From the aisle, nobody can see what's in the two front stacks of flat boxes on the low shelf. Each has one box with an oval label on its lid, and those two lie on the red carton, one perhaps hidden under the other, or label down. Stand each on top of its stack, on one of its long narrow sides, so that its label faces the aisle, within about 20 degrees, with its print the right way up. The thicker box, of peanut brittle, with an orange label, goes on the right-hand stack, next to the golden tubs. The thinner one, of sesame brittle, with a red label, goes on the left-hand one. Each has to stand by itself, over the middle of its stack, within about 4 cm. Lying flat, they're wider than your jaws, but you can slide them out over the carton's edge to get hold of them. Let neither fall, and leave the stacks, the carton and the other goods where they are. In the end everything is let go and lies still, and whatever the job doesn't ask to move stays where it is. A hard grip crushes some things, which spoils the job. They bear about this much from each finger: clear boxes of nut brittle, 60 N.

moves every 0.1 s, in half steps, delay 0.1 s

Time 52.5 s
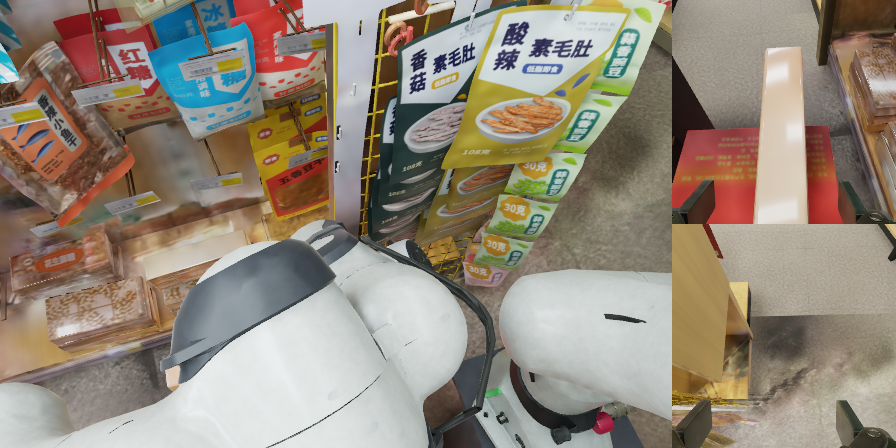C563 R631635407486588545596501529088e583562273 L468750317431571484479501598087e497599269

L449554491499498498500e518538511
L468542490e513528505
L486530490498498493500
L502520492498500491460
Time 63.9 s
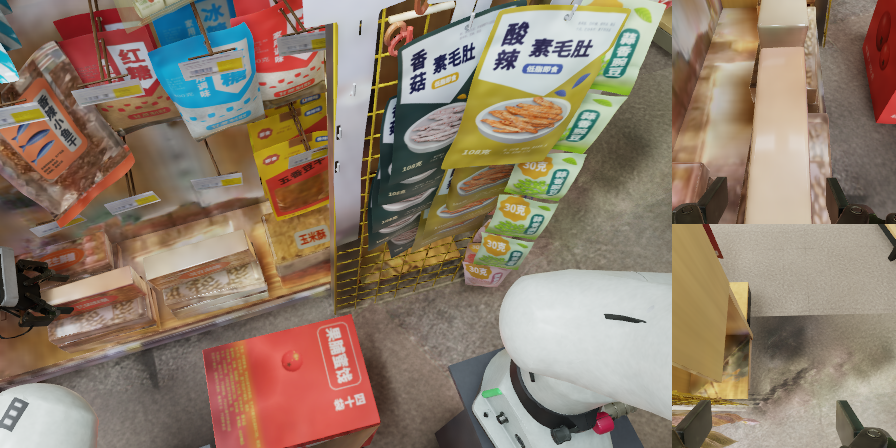C563 R631635407486588545596501529088e583562273 L358794360565572522531501405079e353656274

hold
hold
hold
hold
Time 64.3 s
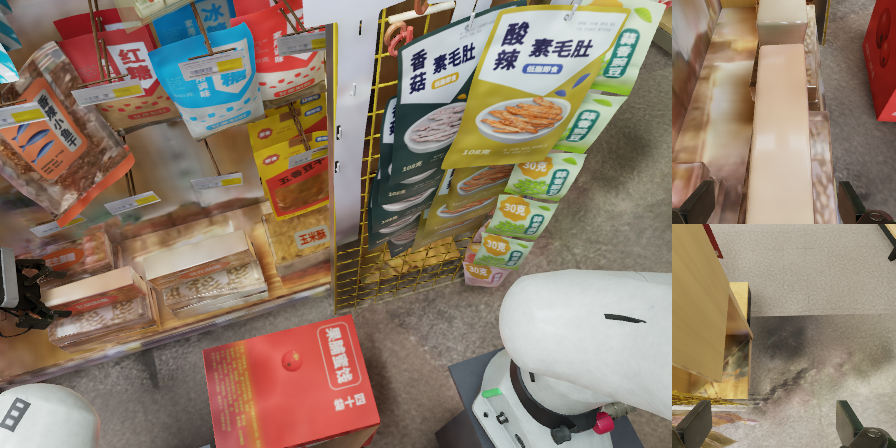C563 R631635407486588545596501529088e583562273 L358794360565572522531502405087e353656275

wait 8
L519480505503500488500
L539460510507500481500
L549446517508500475500
L552438522511498472500
L560448509514500479500e491478485
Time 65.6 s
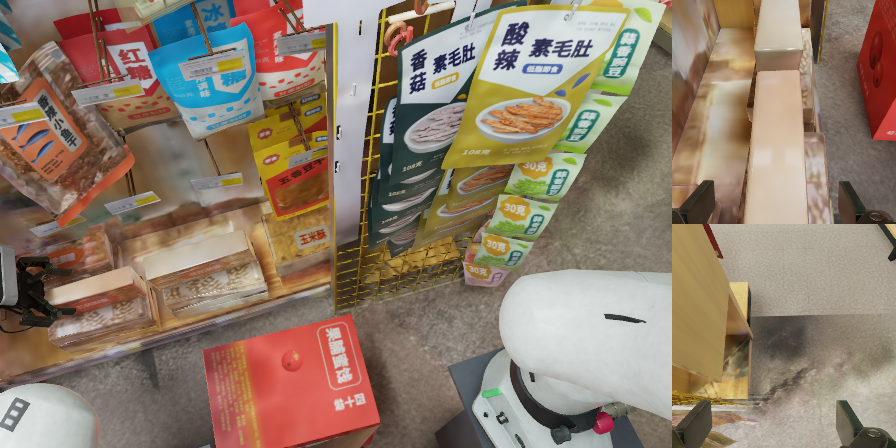C563 R631635407486588545596501529088e583562273 L362791361570567522530500405087e353656275

L567460497514500487500e488468482
L575470472512506495500
L581470451506508500500
L571464427501506502500
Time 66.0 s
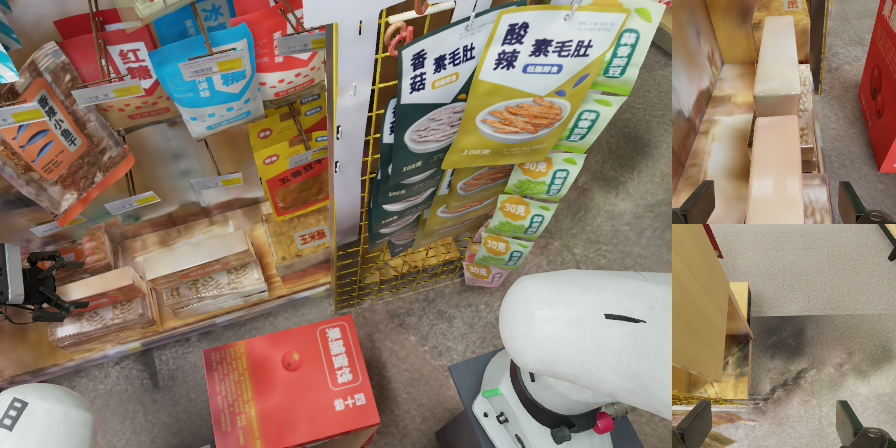C563 R631635407486588545596501529088e583562273 L372786363577558525529504404087e353655274

L560460410495504505500
L548460397490500506500e478404451
L539462388490498506500
L534468387492496506500
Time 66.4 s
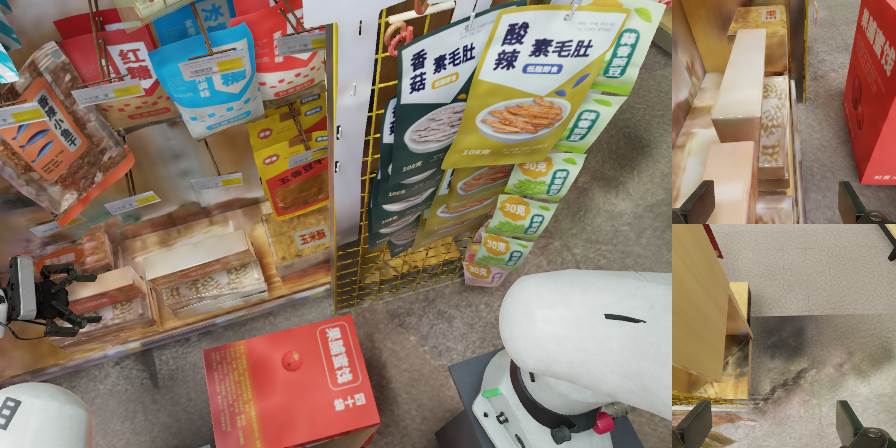C563 R631635407486588545596501529088e583562273 L381783353578558523527502404087e350649268

L533472389497494505500
L533476391501492504500
L533478395503494505500
L527480427503496505500
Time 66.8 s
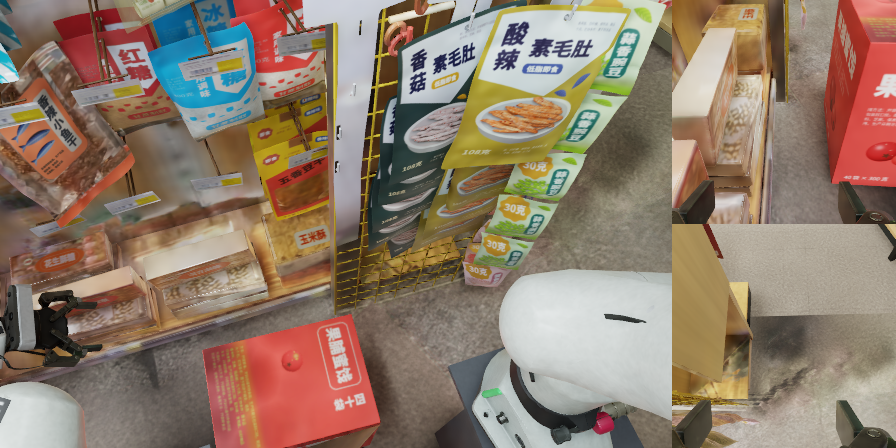C563 R631635407486588545596501529088e583562273 L384782338577559524530500404087e348642260

L519480457
L511480482
L508482494498502506500
L505482497498502506500
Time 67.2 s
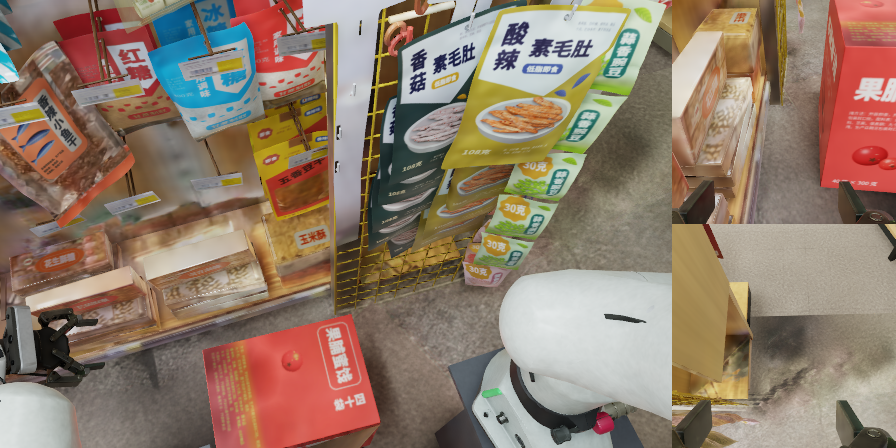C563 R631635407486588545596501529088e583562273 L386782331577558527532501405087e347640254

L505484497498502506500
L507484498498502506500
L507488498
L505492497
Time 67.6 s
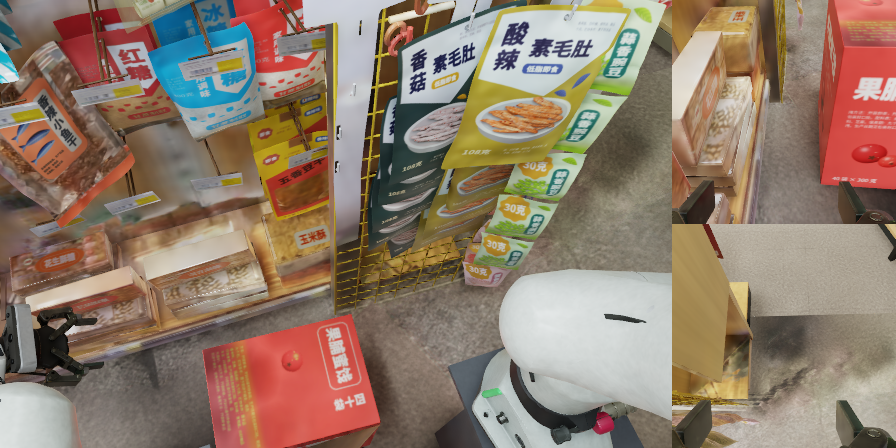C563 R631635407486588545596501529088e583562273 L386780330576559526531502405087e347638254

hold
hold
L499504502
L499506502
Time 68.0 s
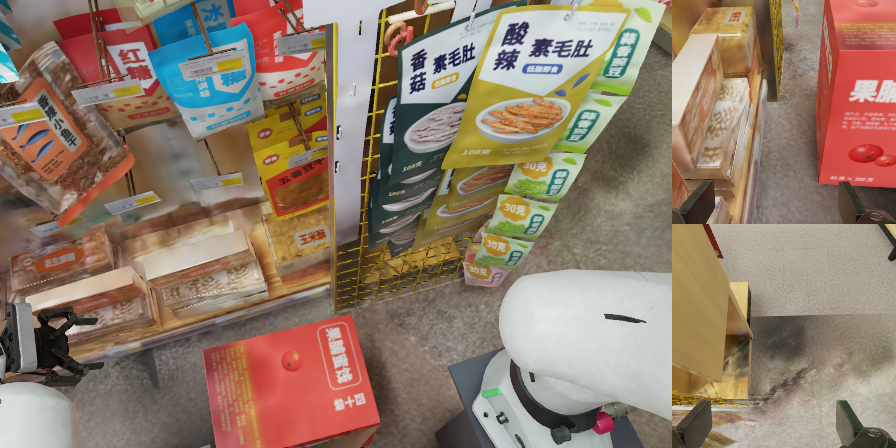C563 R631635407486588545596501529088e583562273 L387779330576560525530502405087e348636255

L499506502
L499506502
L499506502
L499506502
L499506502
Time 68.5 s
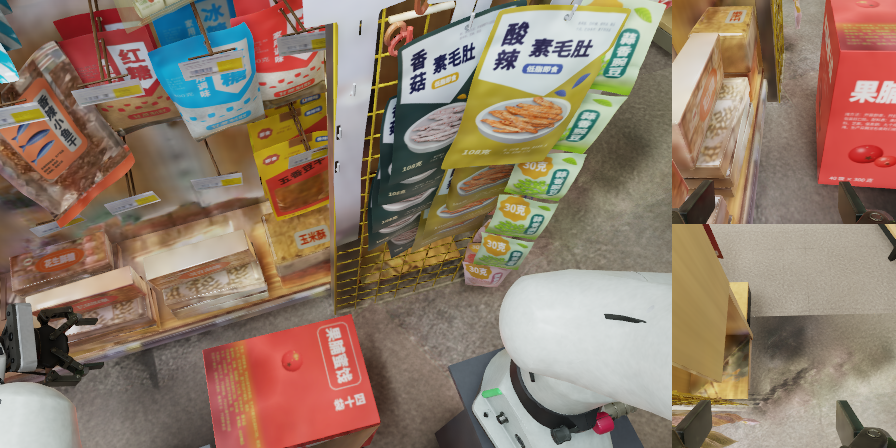C563 R631635407486588545596501529088e583562273 L387779330576560525531501405087e348636255

L499506502
L499506502
L499506502
L499504502
L499504502
L498504501
L496504501
L496502501
hold
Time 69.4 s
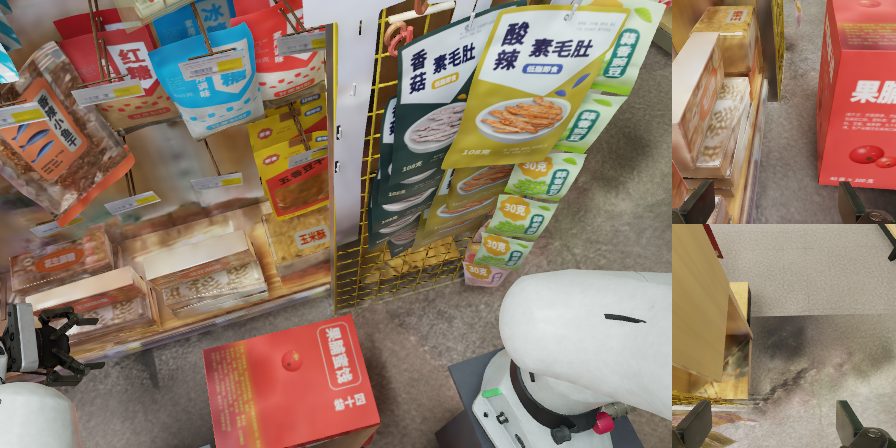C563 R631635407486588545596501529088e583562273 L387780330576560525531501405087e348636255

hold
hold
hold
hold
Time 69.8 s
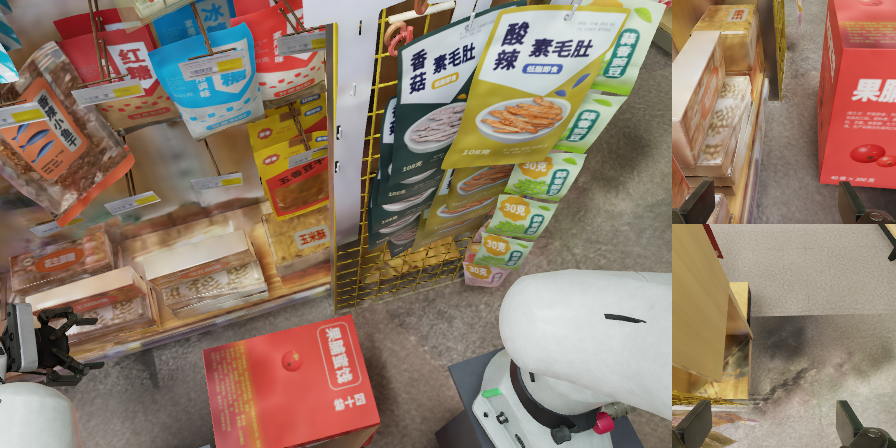C563 R631635407486588545596501529088e583562273 L387780330576560526531501405087e348637255

done
